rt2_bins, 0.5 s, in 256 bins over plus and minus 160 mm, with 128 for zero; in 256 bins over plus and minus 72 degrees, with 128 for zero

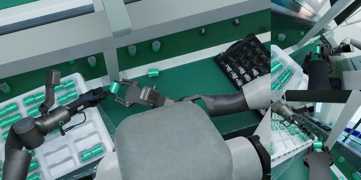R 341 32 85, 62 78 -10, 77 -58 26, 34. L 336 75 102, 34 -89 -29, -57 -44 69, 43. Camera -13 71 1050, 32 -10 -94, -29 -96 0

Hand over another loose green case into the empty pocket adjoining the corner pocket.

0 128 128 128 128 128 128 172 135 104 120 128 128 128 99
